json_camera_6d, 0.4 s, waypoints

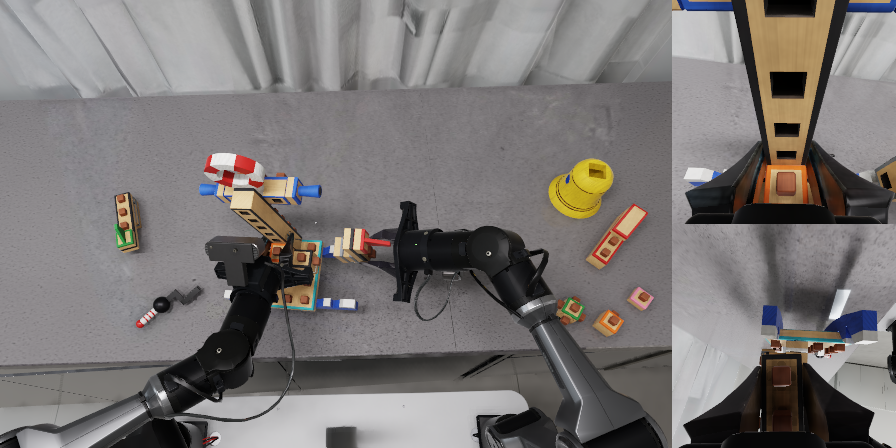R 52 48 778, -71 9 70, -10 97 -23, 31. L -94 26 783, 21 -65 73, 97 3 -26, 31. Camera 888, -2 -42 -91
{"right": {"position": [0.052, 0.048, 0.778], "rotation": [0.696, 0.237, 0.678, -0.103, 0.967, -0.232], "gripper": 0.031}, "left": {"position": [-0.094, 0.026, 0.783], "rotation": [-0.146, -0.758, -0.636, 0.966, 0.030, -0.258], "gripper": 0.031}}

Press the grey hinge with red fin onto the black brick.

{"right": {"position": [0.038, 0.059, 0.777], "rotation": [0.678, 0.268, 0.684, -0.085, 0.954, -0.289], "gripper": 0.000}, "left": {"position": [-0.089, 0.020, 0.770], "rotation": [-0.148, -0.733, -0.663, 0.971, 0.019, -0.238], "gripper": 0.000}}
